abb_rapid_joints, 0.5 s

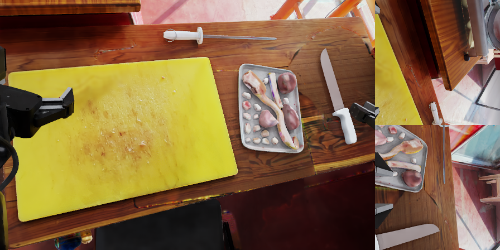R joints 79 -58 -54 -134 -76 21 -8, 327 -408 198, 74 15 -66, 13 -99 -8, 38. L joints 25 18 30 -152 15 70 -30, 356 323 218, 78 -23 -58, -27 -96 2, 107. Camera 142 185 705, 26 -25 -93, -6 -97 24
T_ROB_R: MoveAbsJ [78.7,-57.5,-53.7,-133.8,-75.8,21.4,-7.8], vmax, fine, tool0;
T_ROB_R: g_MoveTo 37.7;
T_ROB_L: MoveAbsJ [25.2,18.0,30.2,-151.5,15.2,69.8,-29.9], vmax, fine, tool0;
T_ROB_L: g_MoveTo 106.6;

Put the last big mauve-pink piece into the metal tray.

Stop;
